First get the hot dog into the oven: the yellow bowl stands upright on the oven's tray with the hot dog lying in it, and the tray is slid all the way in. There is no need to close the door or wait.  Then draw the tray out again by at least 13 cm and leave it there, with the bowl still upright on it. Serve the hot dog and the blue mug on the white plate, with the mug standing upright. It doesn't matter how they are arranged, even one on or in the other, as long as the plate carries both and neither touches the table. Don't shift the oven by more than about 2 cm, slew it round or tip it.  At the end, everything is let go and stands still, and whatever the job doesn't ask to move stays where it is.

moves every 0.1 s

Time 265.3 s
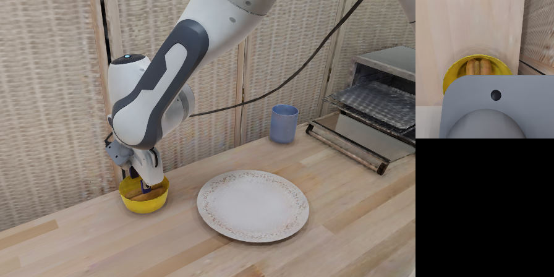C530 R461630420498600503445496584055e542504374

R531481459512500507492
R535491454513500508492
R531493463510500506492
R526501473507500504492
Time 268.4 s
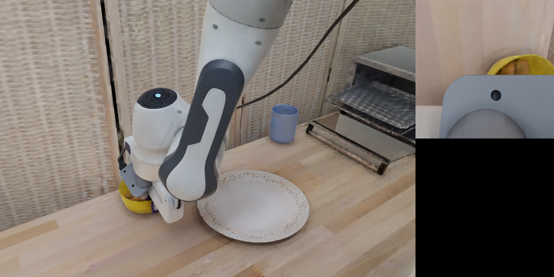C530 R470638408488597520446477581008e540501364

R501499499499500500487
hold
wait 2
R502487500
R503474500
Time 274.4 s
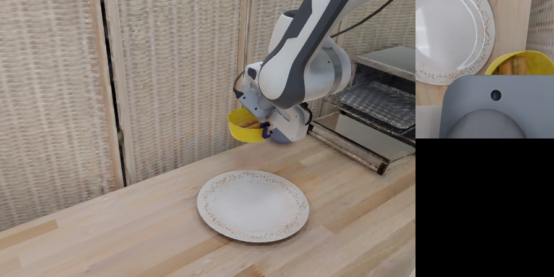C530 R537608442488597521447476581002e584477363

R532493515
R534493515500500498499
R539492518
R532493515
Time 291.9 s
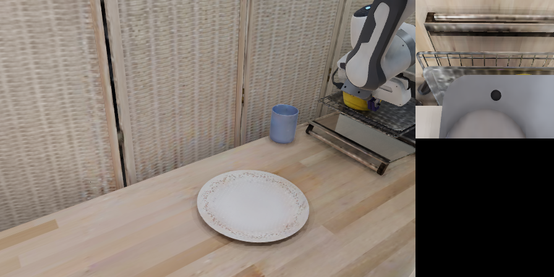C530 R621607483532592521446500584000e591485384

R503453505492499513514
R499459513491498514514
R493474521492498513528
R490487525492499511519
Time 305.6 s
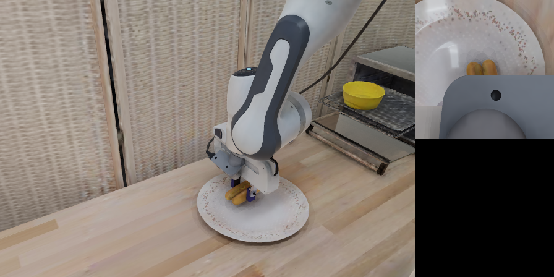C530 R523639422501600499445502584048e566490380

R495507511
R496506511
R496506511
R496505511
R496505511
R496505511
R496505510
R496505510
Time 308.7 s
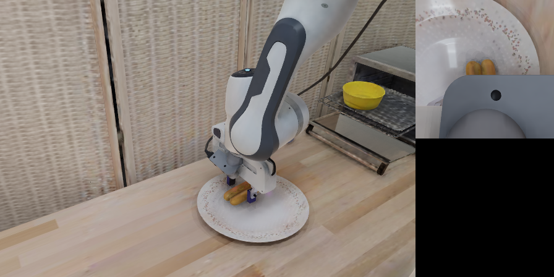C530 R521639424500600500446500584070e566490380

R507462512500497500500
R514450518499495500500
R523452526499492499496
R528460531499491499500
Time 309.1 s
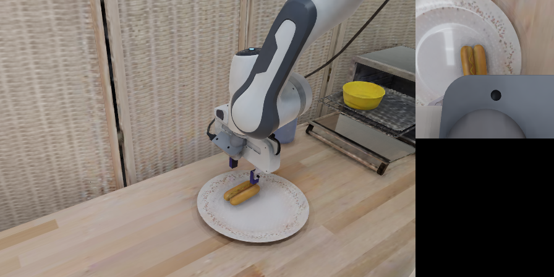C530 R524629432500600502442499582067e572486377

R530469531498490500500
R521481520498492500500
R520484520497491500500
R519484522497490500500
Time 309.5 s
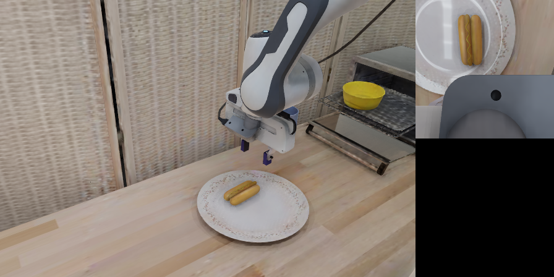C530 R532623441500600502436499577066e577484377

R522482528497489500500
R517484521497492500500
R518483523497492500495
R519482524497491501495
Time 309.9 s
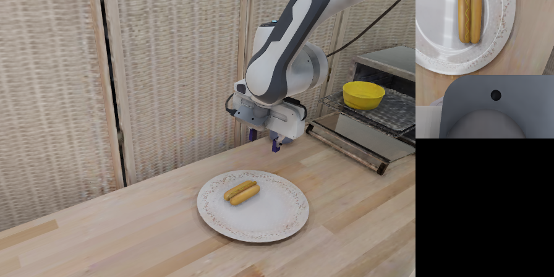C530 R538620450501600502430499571063e580484378

R522480528497490501495
R517484521497492501500
R518484523497492501495
R518484524497491501500
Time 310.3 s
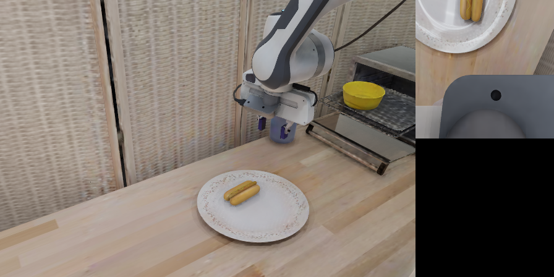C530 R545616459501600502425499566057e583484379

R520482529497489501500
R515486522497492501500
R516487524497492501500
R517488526497491501500
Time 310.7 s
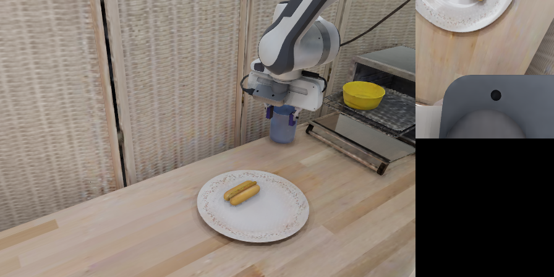C530 R551611467502600503420500559056e585484380

R520488532497489501500
R515491525497492502500
R517494527496492502495
R518497530496492502495
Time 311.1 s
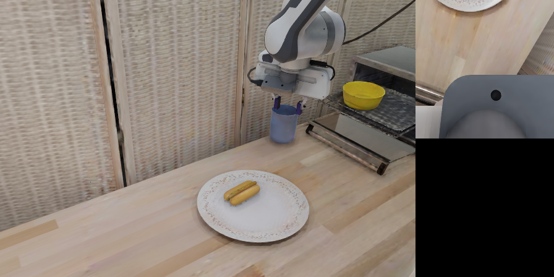C530 R557607476502600503415500553053e587485383

R520497534496491502500
R521502535497493502500
R518506531497494502500
R515509526496495502500
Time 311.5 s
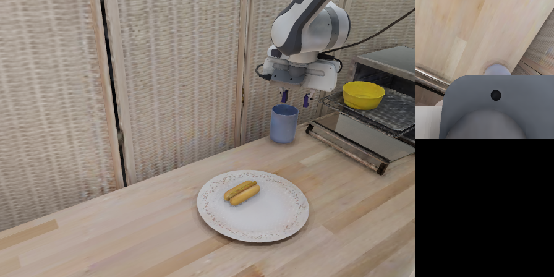C530 R564607485502600503412500548052e589488388

R511510521496496502500
R508508518497497502500
R504505512497497502500
R503505509497498501500
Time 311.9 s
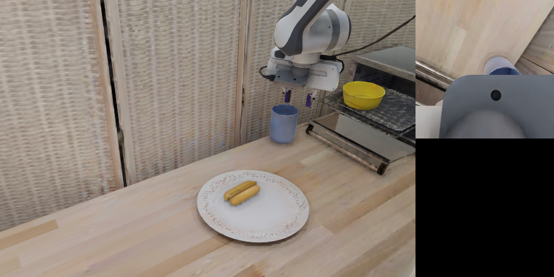C530 R567609491501600502412500547052e590491392

R502505507497498501500
R503505507497498501500
R504505507497498501500
R505506507497498501500
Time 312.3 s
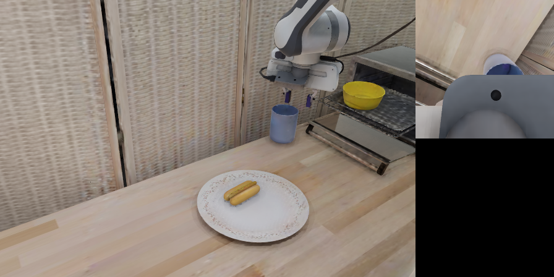C530 R568610493501600502411500547052e590493394

R505506507497498501500
R504504505497498502500
R502503503497498502500
R501501501497498501500
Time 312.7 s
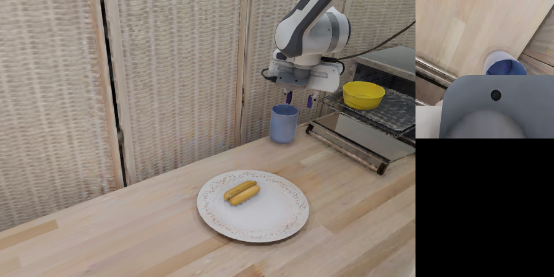C530 R569612494501600502411500546052e590494395

R500501499497498501500
R499500499497498501500
R499500499497498501500
R499509499497498501500
R499519499497498502500
R499528499498498502500
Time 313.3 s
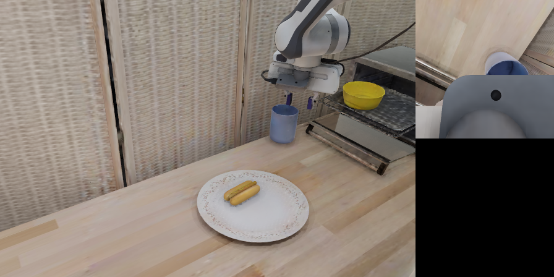C530 R570614494501600501411501546052e590495396

R499533500
R499532501
R500530502
R500521503
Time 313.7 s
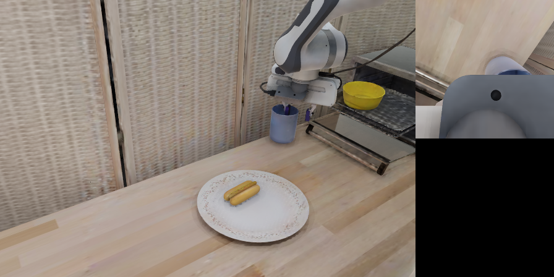C530 R569623493501600500411500546052e590499400

R500514503
R500509504
R501506503
R501504503500498500460
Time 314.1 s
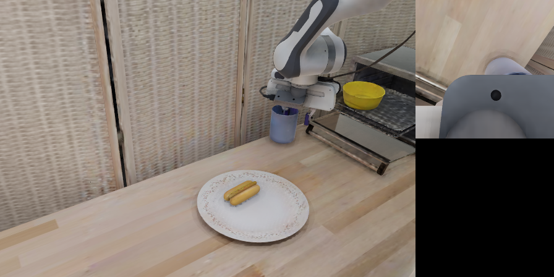C530 R569626493500600500411500546044e590501401

R501503503500498500460
R501503503500498500465
R501502502500498500484
R501503501
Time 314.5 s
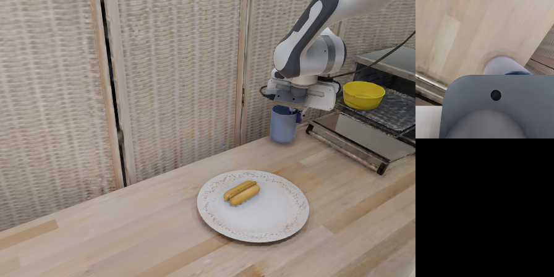C530 R569626494500600500411500546004e590501401

R501503500
R501503501
R501491500
R500479499
R497466488
R494456476
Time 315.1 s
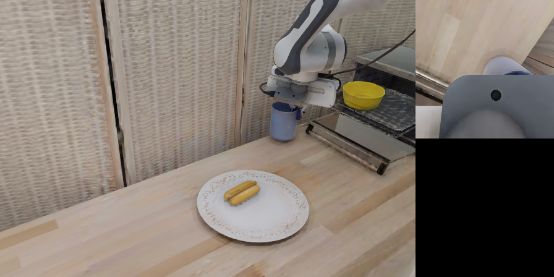C530 R569622495500600502411499546004e590499400

R490461460
R486470447
R486480443
R486486440
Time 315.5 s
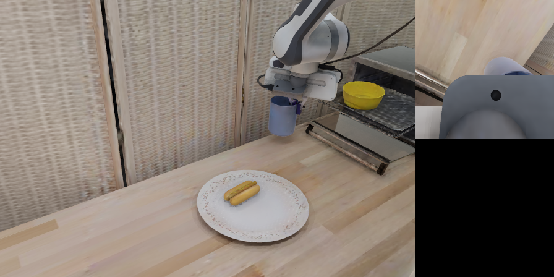C530 R565614484501600501410500544004e590491392

R486489441
R488490445
R491491458
R493490463
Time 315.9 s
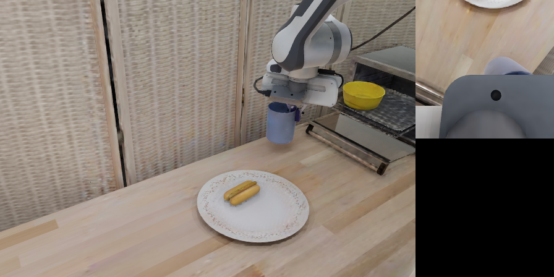C530 R562613472501600500410501544004e589486384

R494490467
R493491469
R493492472
R493492475
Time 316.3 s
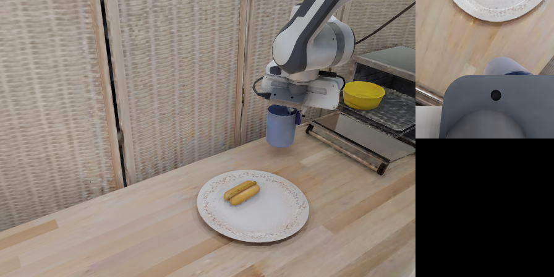C530 R561613466502600500410502544004e589483380

R494493478
R494493480
R494493481
R494493482
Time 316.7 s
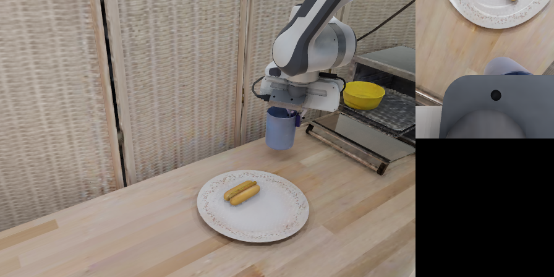C530 R560612462502600500410502544004e589482378

R494493482
R495493485
R496494488
R497494490
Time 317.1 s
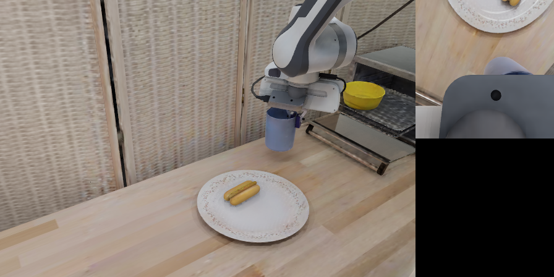C530 R559612460502600500410502544004e589481377

R497494491
R497494492
R497494492
R497495492
R497495492
R497495492
R497495492
R497495492
R497495493
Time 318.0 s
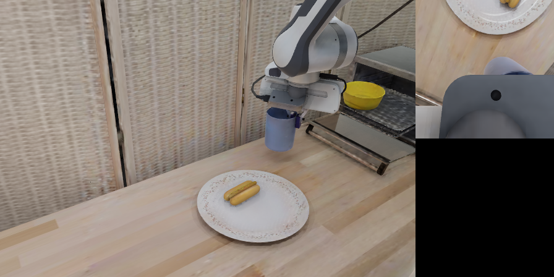C530 R559611459501600500411501545004e589481376

R498496495
R499497497
hold
hold
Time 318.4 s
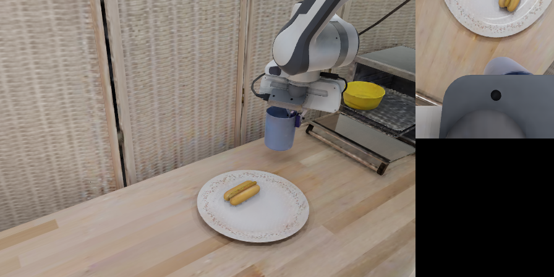C530 R558610458500600500411500545004e589480374

hold
R500502501
R500502501
R500502501
R500501502
R500501502
R500501502
R500501502
R500501502
R496501487
R491502473
R492501474
R490498466
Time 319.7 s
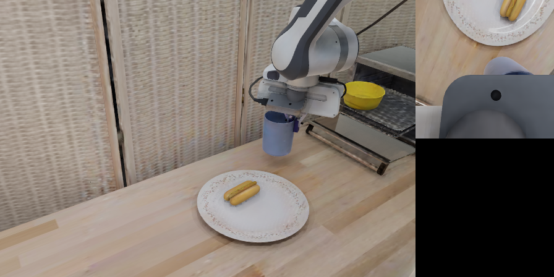C530 R556612453500600499410500544004e588479372

R490495461
R488494454
R491494461
R491493460
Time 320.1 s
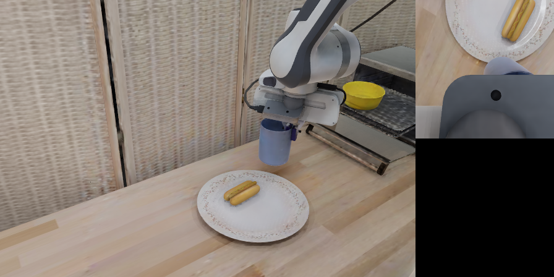C530 R552611441500600499410500543004e588477365

R491492458
R490491454
R492492462
R491491461
